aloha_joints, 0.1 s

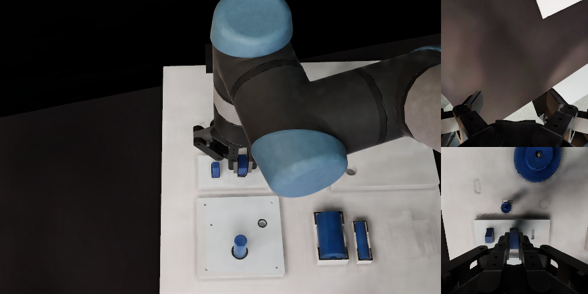R joints -180 -69 113 -133 -90 17, 534 -113 45, 0 0 -100, -28 -96 0, 11. L joints -205 -117 115 -88 -91 17, 323 246 308, -1 -2 -100, -66 -75 2, 85. Camera 186 35 789, 45 -15 -88, -32 -95 0
[-3.570, -2.047, 2.013, -1.536, -1.589, 0.295, 1.00, -3.136, -1.210, 1.966, -2.324, -1.572, 0.294, 0.13]

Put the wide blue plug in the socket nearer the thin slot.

[-3.570, -2.047, 2.013, -1.536, -1.589, 0.295, 1.00, -3.136, -1.204, 1.970, -2.333, -1.571, 0.293, 0.00]
